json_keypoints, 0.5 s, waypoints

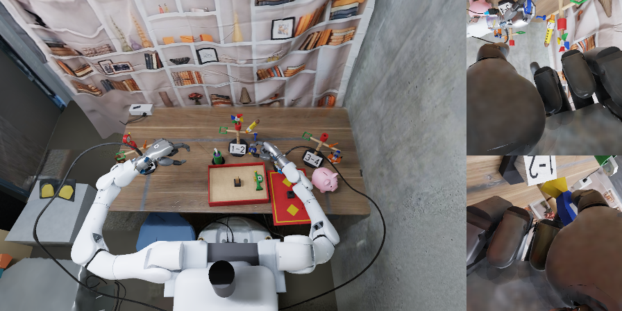R 599 -111 144, 11 86 -50, -99 11 -2, 12, tips -33 -153 230, -33 -172 230, -9 -140 134, 11 -142 126, 27 -153 114. L 453 206 370, 8 -73 -68, 85 -31 43, 38, tips -42 146 228, -42 194 229, -13 148 138, 9 151 137, 24 157 120. Camera -110 -33 1416, 47 2 -88, 0 -100 -2
{"right": {"points": [585.8, -214.6, 203.3, 614.7, -113.0, 144.3, 583.1, -109.4, 143.5], "thumb": [-33.0, -153.5, 230.3], "index": [-33.0, -172.1, 229.7], "middle": [-8.7, -140.2, 134.4], "ring": [11.1, -142.2, 126.1], "little": [27.2, -152.6, 113.7]}, "left": {"points": [443.9, 293.6, 452.3, 478.0, 197.5, 382.7, 428.7, 215.5, 358.0], "thumb": [-41.8, 145.8, 228.4], "index": [-41.8, 193.5, 229.3], "middle": [-13.1, 148.5, 138.4], "ring": [9.0, 150.5, 137.2], "little": [24.0, 157.3, 119.5]}}

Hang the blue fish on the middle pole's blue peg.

{"right": {"points": [604.9, -225.8, 189.5, 627.8, -123.1, 130.9, 608.1, -120.1, 131.8], "thumb": [-33.1, -153.3, 230.4], "index": [-33.0, -172.2, 229.7]}, "left": {"points": [416.0, 392.4, 397.2, 473.5, 300.5, 338.6, 421.3, 299.1, 316.8], "thumb": [-41.8, 145.7, 228.4]}}
